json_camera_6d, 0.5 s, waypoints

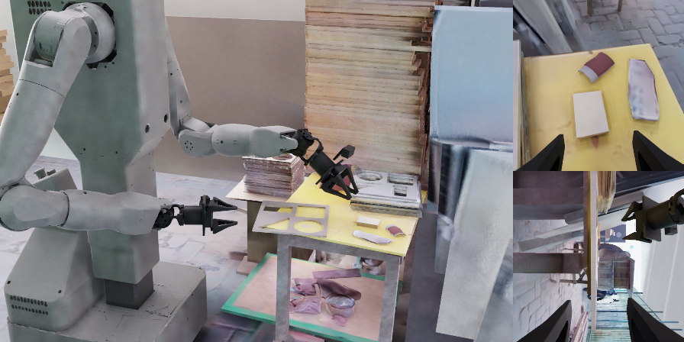R -67 131 1738, 100 1 4, 2 -94 -35, 44. L 273 64 1706, 69 71 -18, -51 29 -81, 54. Base. Camera 1307, 0 -94 -34
{"right": {"position": [-0.067, 0.131, 1.738], "rotation": [-0.033, -0.347, 0.937, 0.023, -0.938, -0.347], "gripper": 0.044}, "left": {"position": [0.273, 0.064, 1.706], "rotation": [0.520, -0.647, -0.557, -0.509, 0.290, -0.811], "gripper": 0.054}, "base": [0.000, 0.000, 0.000]}

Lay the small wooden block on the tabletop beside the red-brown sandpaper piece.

{"done": true}
